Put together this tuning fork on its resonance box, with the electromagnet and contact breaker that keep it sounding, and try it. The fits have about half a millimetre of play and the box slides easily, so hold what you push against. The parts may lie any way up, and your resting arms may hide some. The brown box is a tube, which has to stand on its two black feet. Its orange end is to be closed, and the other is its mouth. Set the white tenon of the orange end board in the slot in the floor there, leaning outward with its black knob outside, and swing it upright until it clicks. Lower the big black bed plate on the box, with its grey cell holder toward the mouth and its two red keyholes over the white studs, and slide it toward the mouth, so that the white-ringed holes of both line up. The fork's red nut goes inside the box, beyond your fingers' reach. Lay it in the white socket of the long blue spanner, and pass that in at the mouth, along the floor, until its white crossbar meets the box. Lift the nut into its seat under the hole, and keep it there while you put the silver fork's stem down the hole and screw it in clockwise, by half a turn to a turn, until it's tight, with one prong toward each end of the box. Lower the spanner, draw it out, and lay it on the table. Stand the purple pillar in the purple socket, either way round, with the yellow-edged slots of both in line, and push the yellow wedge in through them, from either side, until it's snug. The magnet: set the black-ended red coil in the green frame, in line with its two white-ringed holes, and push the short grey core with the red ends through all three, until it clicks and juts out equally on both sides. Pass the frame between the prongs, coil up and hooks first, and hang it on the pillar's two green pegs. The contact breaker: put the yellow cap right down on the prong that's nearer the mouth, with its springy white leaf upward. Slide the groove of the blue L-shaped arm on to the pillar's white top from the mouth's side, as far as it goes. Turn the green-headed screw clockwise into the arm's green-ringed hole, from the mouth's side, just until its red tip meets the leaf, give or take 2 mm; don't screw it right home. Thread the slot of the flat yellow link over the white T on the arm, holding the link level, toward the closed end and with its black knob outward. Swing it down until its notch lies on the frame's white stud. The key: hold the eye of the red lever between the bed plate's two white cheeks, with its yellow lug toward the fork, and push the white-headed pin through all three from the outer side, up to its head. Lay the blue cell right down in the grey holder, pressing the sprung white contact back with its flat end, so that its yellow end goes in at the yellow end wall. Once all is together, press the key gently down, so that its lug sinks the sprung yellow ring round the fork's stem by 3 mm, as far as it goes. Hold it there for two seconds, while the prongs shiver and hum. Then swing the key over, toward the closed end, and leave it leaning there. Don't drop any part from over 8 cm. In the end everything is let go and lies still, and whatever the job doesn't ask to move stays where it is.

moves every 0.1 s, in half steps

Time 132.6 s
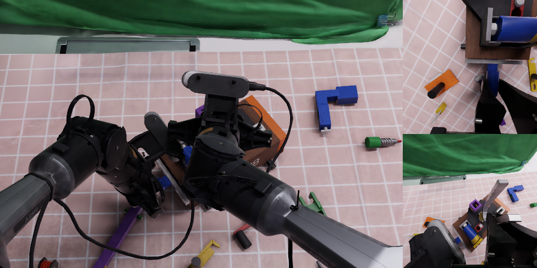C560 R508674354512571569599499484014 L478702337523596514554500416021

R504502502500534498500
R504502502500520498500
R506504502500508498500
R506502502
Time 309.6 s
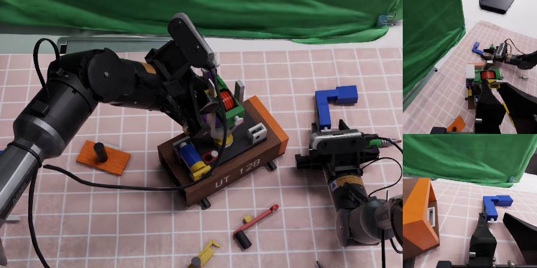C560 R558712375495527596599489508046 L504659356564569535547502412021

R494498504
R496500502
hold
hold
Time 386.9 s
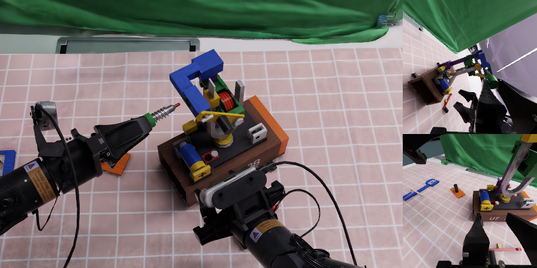C560 R504688333456551574586499551057 L479655341581504558526408470020

L502490496
L502492498
L502496498
hold
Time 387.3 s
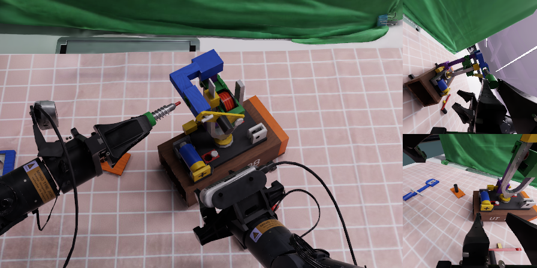C560 R504688333456551574586499551057 L480654341582502558525408468020

hold
hold
hold
R493510515
R488518527500500502500
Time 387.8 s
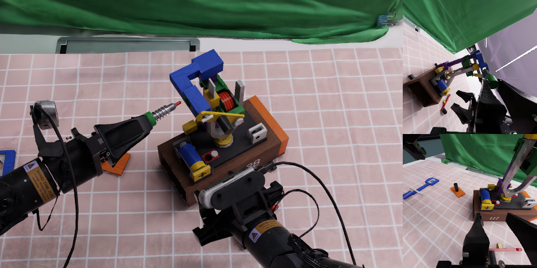C560 R504689333456552573585498552057 L480653340582502558525409468020

R484516533
R488504529502504506500
R492498527502504506500
R492498527502504506500
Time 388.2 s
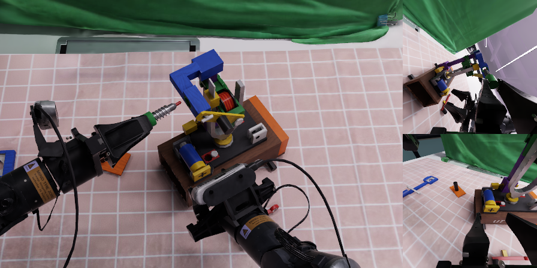C560 R501693336456552573585498553057 L480653340582502558525409468020

R492498527
R492498527
R494496525
R494496523
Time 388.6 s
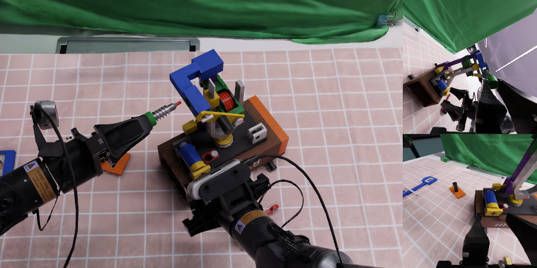C560 R500694339455551573585498553057 L480653340582502558525409468020

R496496522
R496496522
R497494518
R499490516
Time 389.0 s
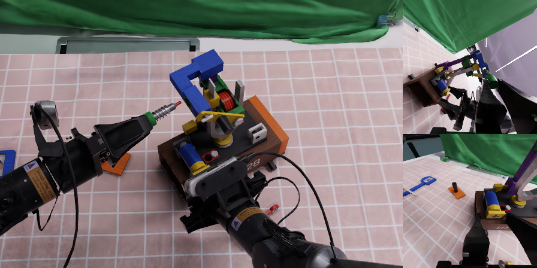C560 R499695340455551573585498553057 L480653340582502558525409468020

R501490512
R503488512
R503490512
R503490512
R501490508
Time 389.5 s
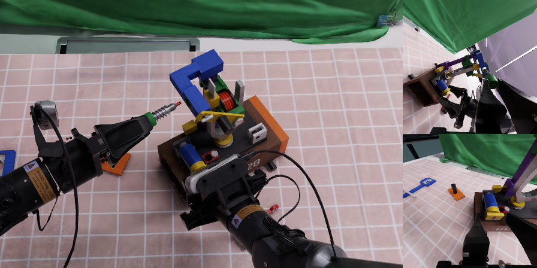C560 R499694341456551574585499552057 L480654340582502558525409468020

R500494506
R500496502
hold
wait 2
R500500500500500500494
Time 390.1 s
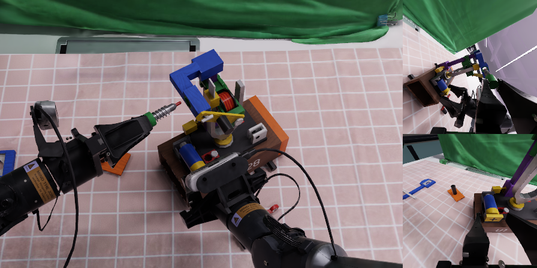C560 R499694342456550574586499552056 L480654340582502558525409468020

R500500500500500500494
R500500500500500500489
R500500500500500500489
R500500500500500500489
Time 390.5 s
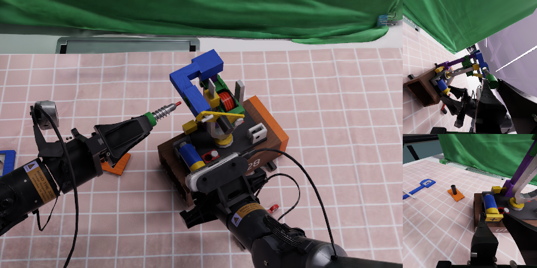C560 R499694342456550574586499552041 L480654340582502558525409468020

R500500500500500500489
R500500500500500500489
R500500500500500500489
R500500500500500500489
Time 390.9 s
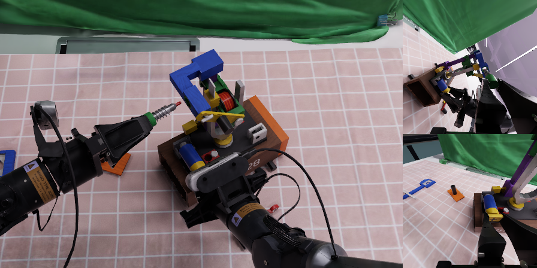C560 R499694342456550574586499552031 L480654340582502558525409468020

R500500500500500500494
R500500500500500500494
R500500500500500500494
R500500500500500500505
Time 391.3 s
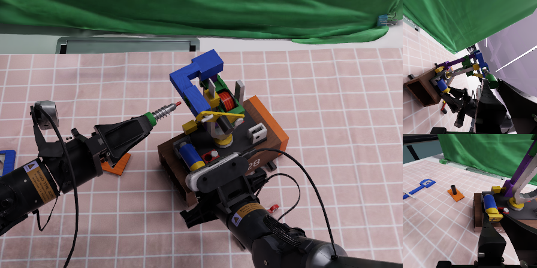C560 R499694342456550574586499552031 L480654340582502558525409468020

hold
hold
L506500500
L512500499502502500490
L510500501
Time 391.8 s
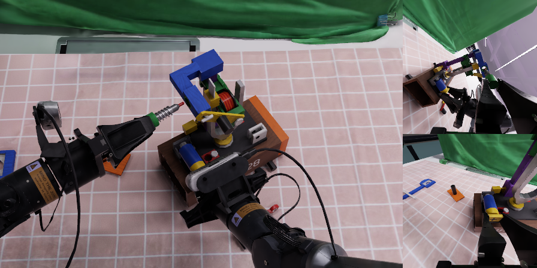C560 R499694342456550574586499552031 L481653340582501557524409467020

L504502502
hold
hold
hold
L507500508502502500490
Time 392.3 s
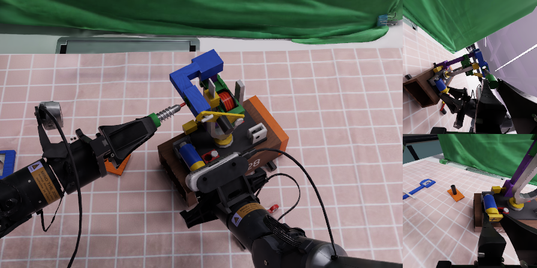C560 R499694342456550574586499552031 L481654340582502557524409467020

L513498511502504500490
L515496513504506498490
L515492513506508498490
L513492511506508498490
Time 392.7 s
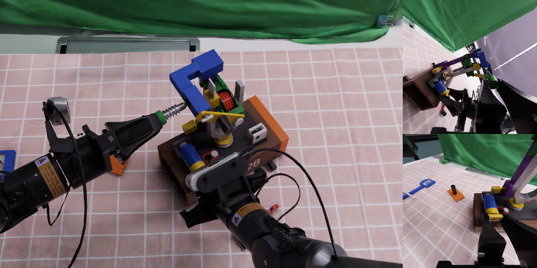C560 R499694342456550574586499552031 L483655342584501555523409466020

L515492511504508498490
L517492509504508498490
L515492507504508498490
L510496505504506500490
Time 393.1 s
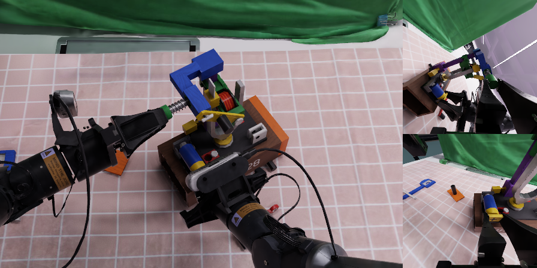C560 R499694342456550574586499552031 L485654344585499552520409465020

L504496502
L504496500
L502496498
L502496500
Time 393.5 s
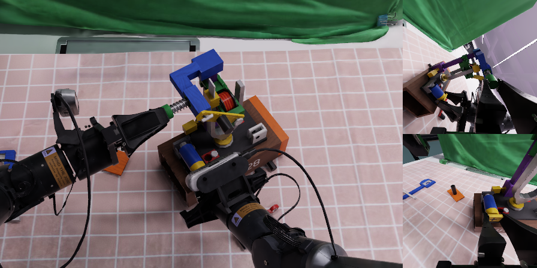C560 R499694342456550574586499552031 L486654344586499551520409464020

L502496500
L502496500
hold
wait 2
L500500500502498502505
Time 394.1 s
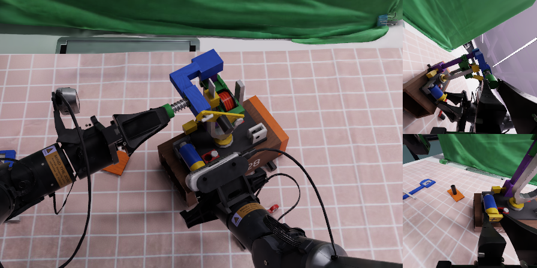C560 R499694342456550574586499552031 L486654344586498551520409463020

hold
L502500502508498505500
L502500504513498507500
L504500506515496509500
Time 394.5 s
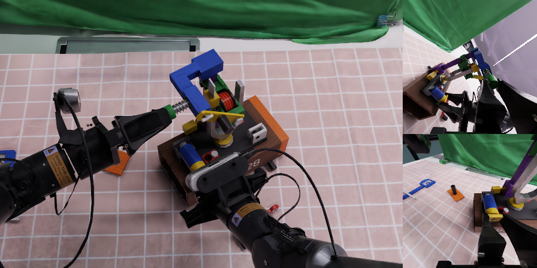C560 R499694342456550574586499552031 L487654344587498550522412458020

L505500510517496509500
L503500510511496507500
L499500508504496504500
L498502506
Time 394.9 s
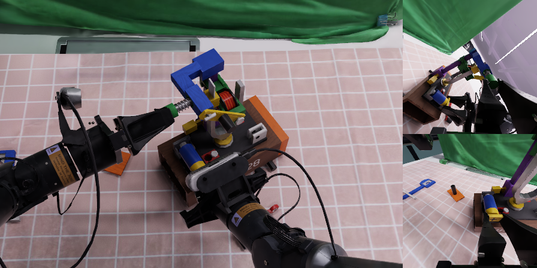C560 R499694342456550574586499552031 L487654344586498550525415453020

L498502506
L498502506
L498502506
L498502504
hold
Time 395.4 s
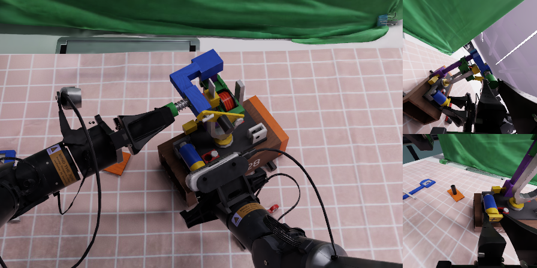C560 R499694342456550574586499552031 L487654345586498551526415454020

hold
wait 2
L500500502504500502500
L502500502508500505500
L504500504511500507500
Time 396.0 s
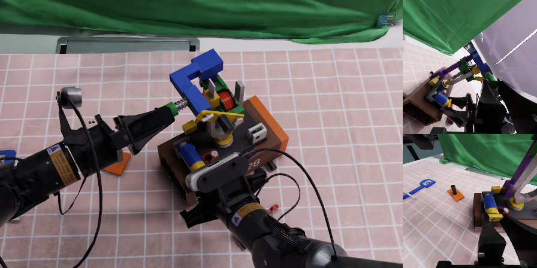C560 R499694342456550574586499552031 L487654345586499551527417452020

L506500504511500507500
L504500504508500503500
hold
hold
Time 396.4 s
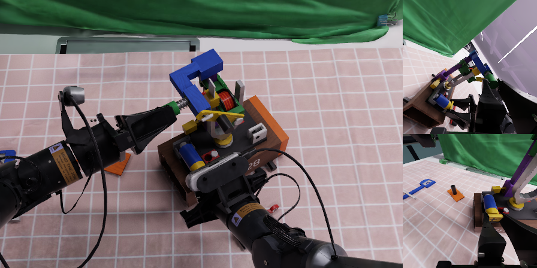C560 R499694342456550574586499552031 L488654345586499552530420448020

hold
hold
L502500500540500523500
L502500500580498546500
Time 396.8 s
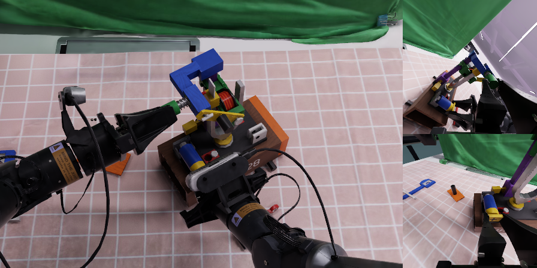C560 R499694342456550574586499552031 L488654345586498551534428440020

L502500500611496564500
L502500500621496569500
L500500500624496571500
L500500500624496571500
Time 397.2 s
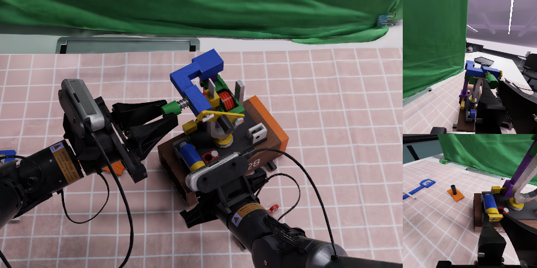C560 R499694342456550574586499552031 L488653345587498550550497413020

L502500500624494571500
L502500500623494569500
L502500500623494569500
L500502500622496571500
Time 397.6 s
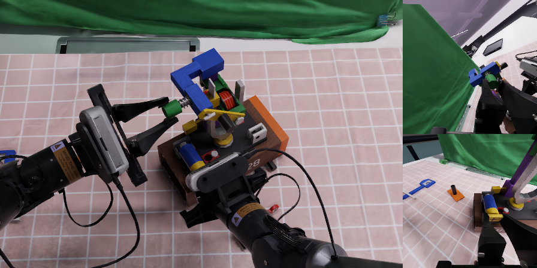C560 R499694342456550574586499552031 L488653346587498550536572440020

L500502498621496569500
L502502498621496569500
L502500498621496569500
L502500498621496569500
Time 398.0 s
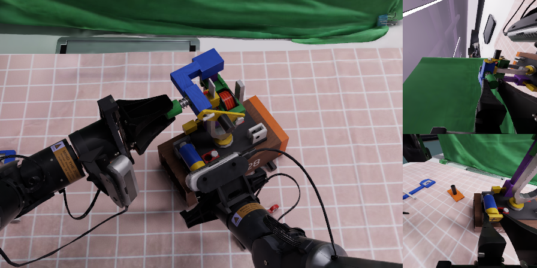C560 R499694342456550574586499552031 L489653345587499550498600504020

L502502498621496569500
L502502498621498569500
L502502498621498569500
L502502498621496569500
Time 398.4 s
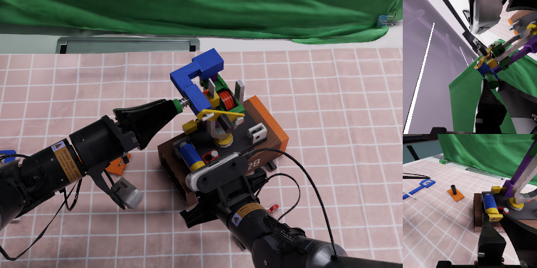C560 R499694342456550574586499552031 L489653345586500550462566565020

L502502496582498548500
L502502496542500525500
L502502496513502507500
L502502496
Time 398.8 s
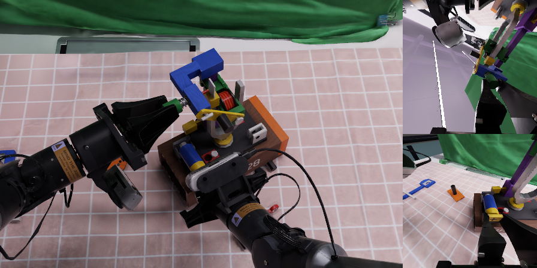C560 R499694342456550574586499552031 L489653345586500551453540579020

L502502496
L502502496
L500502496
hold
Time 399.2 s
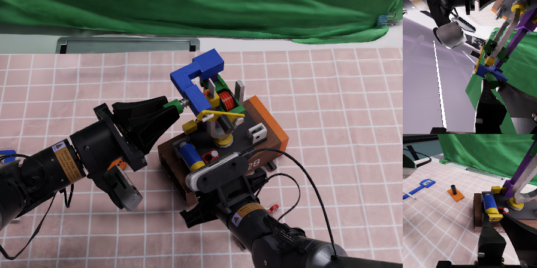C560 R499694342456550574586499552031 L489653345587500550454540580020

hold
hold
hold
L502502498498500500514
L500502500498500500512
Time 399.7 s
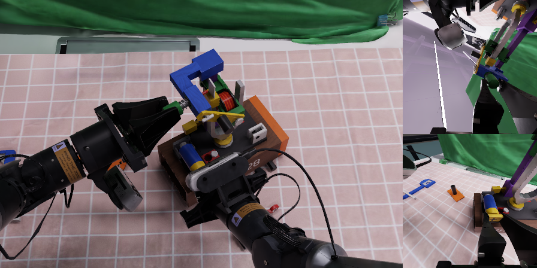C560 R499694342456550574586499552031 L489653345587500550454540580028

L500500500498500500507
hold
hold
hold
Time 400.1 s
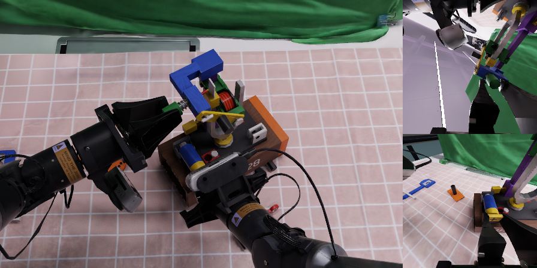C560 R499694342456550574586499552031 L490653345587500549455540580031

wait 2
L498500502462500479500
L498500502423502456500
L498500502393502440500
L498500502383502434500
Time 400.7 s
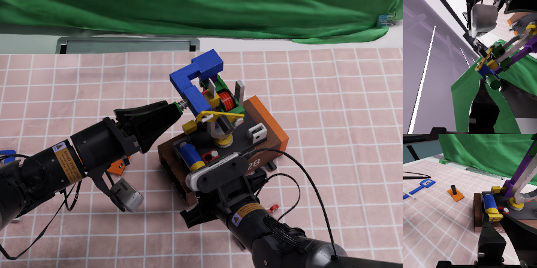C560 R499694342456550574586499552031 L490653345587500548469577556031

L498500502379502433500
L498500502379502431500
L498498502379502431500
L498498502379502431500
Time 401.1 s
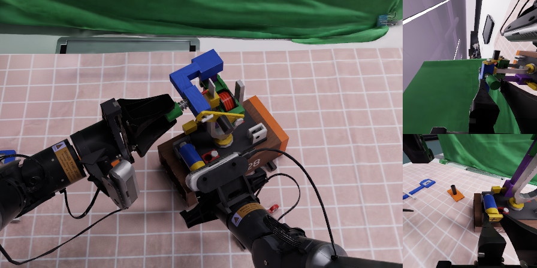C560 R499694342456550574586499552031 L489653345587499548505600492031

L498498500379502431500
L498498500379502431500
L498498500379502431500
L500500500379502433500
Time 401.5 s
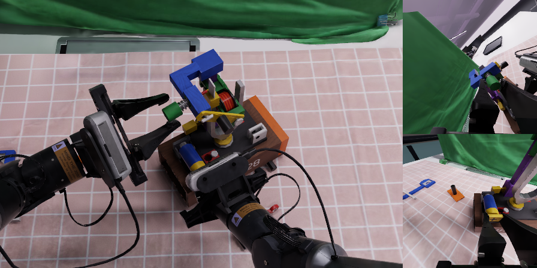C560 R499694342456550574586499552031 L489653346587498549539563433031

L500500500379504433500
L500500500379504433500
L500498498379504433500
L500498500381504433500
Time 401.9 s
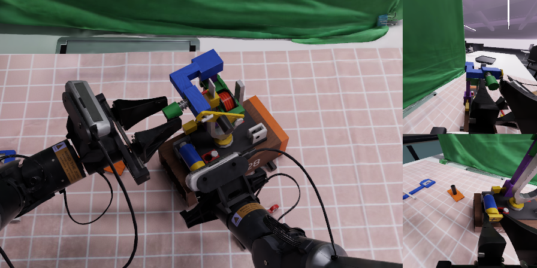C560 R499694342456550574586499552031 L489654346586498550550489414031

L500496500381504433500
L500496500381504433500
L500496500381504433500
L500496500383504432500
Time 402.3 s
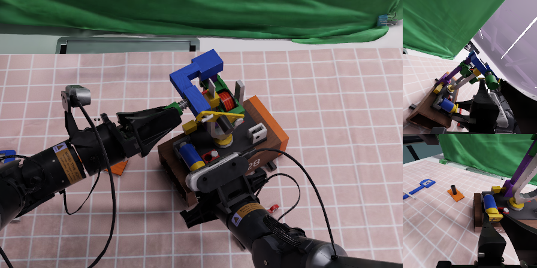C560 R499694342456550574586499552031 L489654346586499551531421447031

L500494500423502456500
L500494500462502477500
L502494500491502493500
L502494500
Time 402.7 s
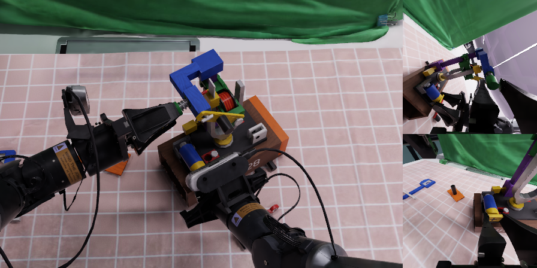C560 R499694342456550574586499552031 L489655346586500552518406470031

L502494500
L502494500
L502496500
L500498500
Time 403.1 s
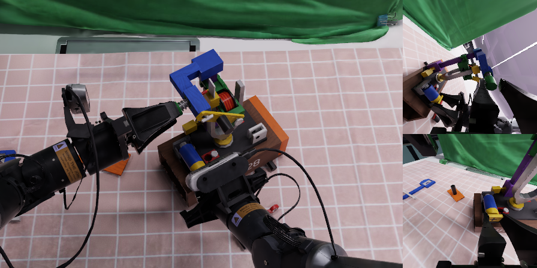C560 R499694342456550574586499552031 L489654346586499551517407469031

hold
hold
hold
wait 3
L502502498504496500500
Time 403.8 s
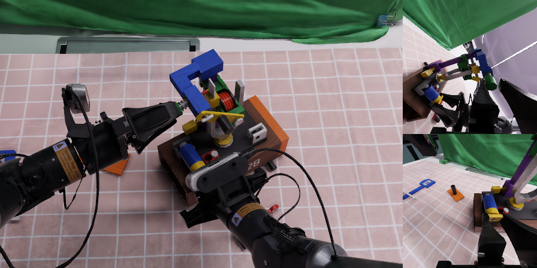C560 R499694342456550574586499552031 L489654346586498551518407468031

L502504496510494499500
L502504498508494499500
L502504496
L504504496
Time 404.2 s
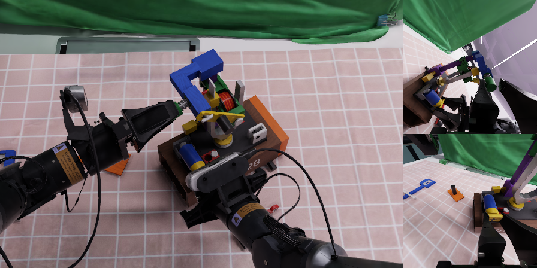C560 R499694342456550574586499552031 L489653346585496553519409463031

L504506496
L504506496
L502506496
L502506496
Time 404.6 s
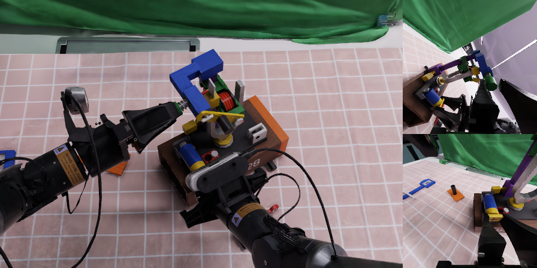C560 R499694342456550574586499552031 L489654346585496553519409464031

L502504498
L500500498
hold
hold
L500500500500500500495
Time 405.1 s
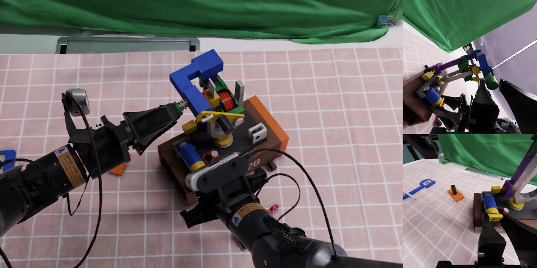C560 R499694342456550574586499552031 L489654345585496553518408465030

L500500500500500500495
L500498500500500500490
L500498500500500500490
L500500500500500500490
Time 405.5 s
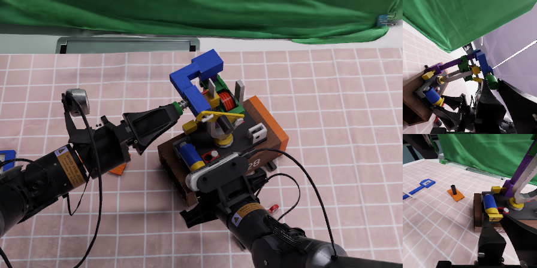C560 R499694342456550574586499552031 L489654345585496553518408465021

L500500500500500500490
L500498500500500500495
L500500500500500500495
L500500500500500500495
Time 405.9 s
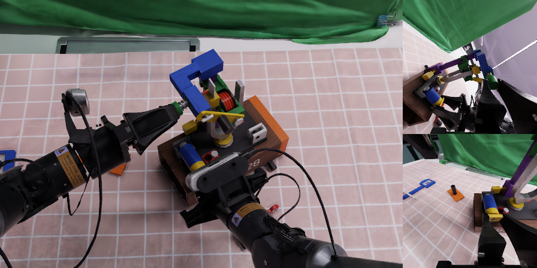C560 R499694342456550574586499552031 L489654345585496553518408465021

L500500500500500500505
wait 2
L500500500538498523500
L500500502575496545500
L500500502605494563500
L502498502613492568500
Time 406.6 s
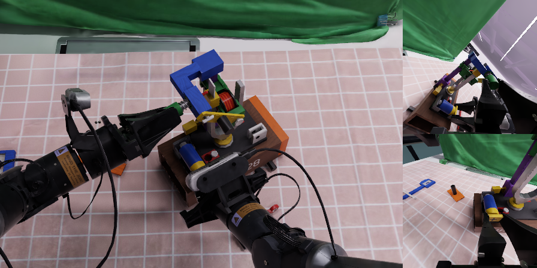C560 R499694342456550574586499552031 L489654345585496553538435434021

L502498502618492572500
L502498502618492572500
L502498502620492571500
L502500502620492573500
